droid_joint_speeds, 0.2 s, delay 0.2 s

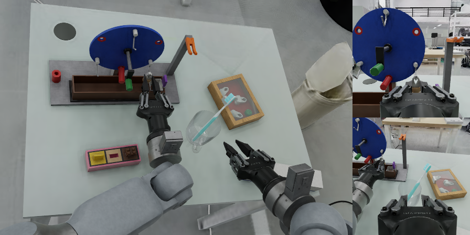R joints -61 19 -14 135 76 -16 49, 430 -220 151, 79 11 -60, 14 -99 1, 31. L joints 35 -82 45 -70 -42 -12 -64, 640 -49 89, 99 4 -11, 4 -100 1, 18. Camera 161 195 880, 40 -33 -86, -13 -94 31

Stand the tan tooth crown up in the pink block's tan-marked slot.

[-0.19, 0.00, -0.26, -0.02, -0.93, 0.27, -0.19, 0.69, -0.07, 0.09, -0.18, -0.44, -0.48, 0.64, -0.05, 0.97]
